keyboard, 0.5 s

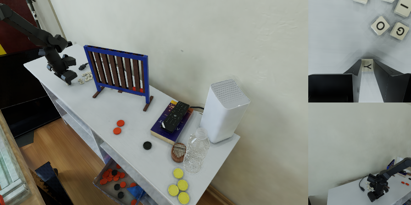R -458 553 727, 8 99 7, 77 -1 -64, 15. Camera 567, -1 70 72, 100 1 0

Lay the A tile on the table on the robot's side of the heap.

> a1 r11 w1 z21
